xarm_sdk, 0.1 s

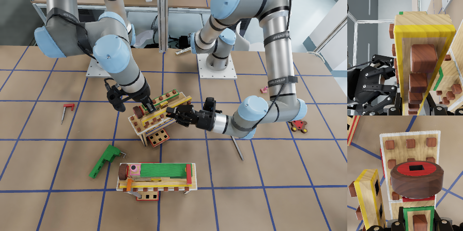R 509 -38 253, -13 22 -97, -86 -50 1, 32. L 538 36 256, -24 -97 0, 1 0 -100, 31. Camera 869 24 809, -50 5 -87, 2 100 4
right.set_servo_cartesian([509.4, -38.2, 253.5, 179.5, 14.8, -59.9])
right.set_gripper_position(312)
left.set_servo_cartesian([537.8, 36.0, 256.2, -90.2, 0.4, 165.9])
left.set_gripper_position(303)

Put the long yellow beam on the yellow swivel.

right.set_servo_cartesian([509.4, -38.2, 253.4, 179.6, 14.8, -59.9])
right.set_gripper_position(4)
left.set_servo_cartesian([535.8, 35.0, 256.2, -90.2, 0.3, 165.9])
left.set_gripper_position(2)
